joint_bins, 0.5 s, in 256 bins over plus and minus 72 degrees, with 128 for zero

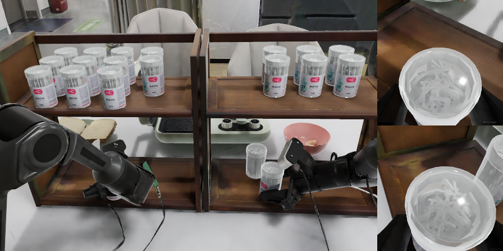R joints -6 114 -57 -93 -49 37, 412 -160 56, 42 72 -56, 90 -43 12, 52. L joints -37 111 -53 -95 -50 42, 403 220 68, 71 46 -54, 56 -83 3, 49. Camera -249 -31 604, 86 8 -50, 7 -100 -3

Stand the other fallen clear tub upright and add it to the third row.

128 128 128 128 128 128 124 128 128 128 128 128 128 117
